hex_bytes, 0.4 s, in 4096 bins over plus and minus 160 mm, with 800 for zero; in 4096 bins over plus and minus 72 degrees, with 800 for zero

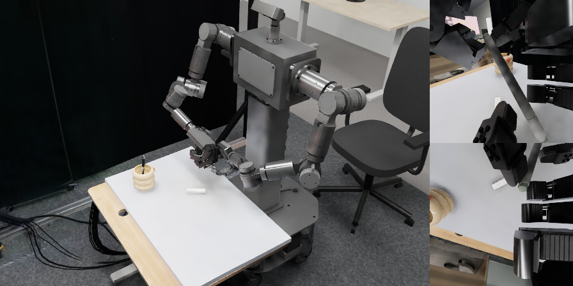R -71 1186 1582, -34 94 -9, -40 -6 92, 8, tips -62 -81 123, -61 -98 123, -34 -103 110, -5 -90 64. L -25 1248 1624, -72 60 -35, -50 -9 86, 29, tips -57 89 122, -59 121 117, -37 148 125, -11 105 33. Camera 1367, 0 56 83, 100 0 0

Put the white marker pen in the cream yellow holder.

A558266D77FD7FE7FCF27800800800800800800800800800800800800800800800800800800C2B800800800800800800800800800800800800
